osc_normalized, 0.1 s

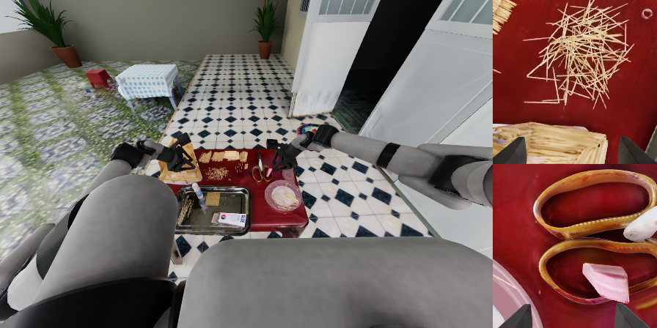R 523 -73 81, 1 51 -86, 100 -3 -1, 38. L 521 286 106, 29 -60 -75, -90 -43 0, 44. Base. Camera 65 61 580, 69 -1 -72, -1 -100 0

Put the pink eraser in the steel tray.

[0.030, -0.013, -0.002, 0.000, 0.000, 0.000, 0.13, 0.000, 0.000, 0.000, 0.000, 0.000, 0.000, 0.01, 0.000, 0.000, 0.000]
